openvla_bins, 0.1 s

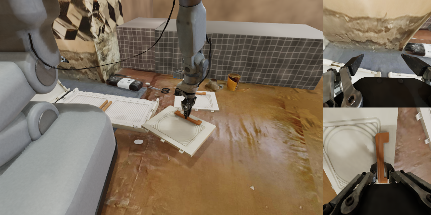R 135 47 902, 0 82 58, 64 -44 63, 20. L -696 -321 1188, 12 0 99, 99 11 -12, 101. Camera 666, 0 -81 -58

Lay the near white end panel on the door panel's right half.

124 122 137 129 137 135 0 128 128 128 128 128 128 255
